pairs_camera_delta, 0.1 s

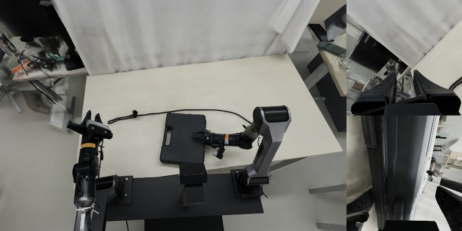R 135 119 937, -86 2 51, -48 -40 -78, 99. L -313 0 718, -17 -79 58, 68 33 65, 28. Camera 956, -1 -45 -89

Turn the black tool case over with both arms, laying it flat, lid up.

R: position x=+21 y=+5 z=+9 rotation rx=-0.9 ry=+1.4 rz=+0.4 grip=+1 | L: position x=-3 y=+5 z=+17 rotation rx=-3.7 ry=-1.5 rz=+0.8 grip=+1
